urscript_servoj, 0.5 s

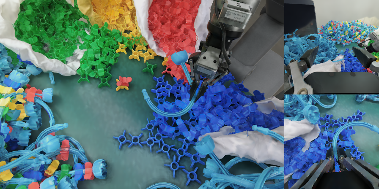R joints -123 -83 75 89 157 -18 30, 571 72 111, 41 20 -89, 44 -90 0, 11. L joints 122 -34 -110 -138 -89 34 1, 418 339 387, 93 -26 -26, -26 -96 2, 88. Camera 801 144 541, -28 -35 -89, -76 65 -2
servoj([-2.1548, -1.4570, 1.3085, 1.5506, 2.7361, -0.3113, 0.5242]) # right
rq_move(223) # right
servoj([2.1304, -0.5911, -1.9217, -2.4116, -1.5587, 0.5869, 0.0224]) # left
rq_move(0) # left

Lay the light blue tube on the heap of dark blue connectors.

servoj([-2.2698, -1.5419, 1.4845, 1.5307, 2.7864, -0.2459, 0.7624]) # right
rq_move(255) # right
